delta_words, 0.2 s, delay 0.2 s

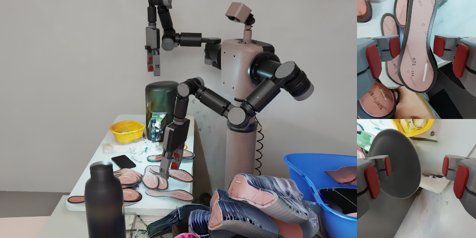R -150 498 2183, 0 100 0, -34 0 94, 106. L -41 808 1496, -16 98 11, 53 -1 85, 56. Camera 889, 0 34 94, 100 0 0

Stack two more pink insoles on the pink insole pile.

R right 0 tipaway 0 L left 5 down 24 near 74 tipnear 1 ccw 14 close 1
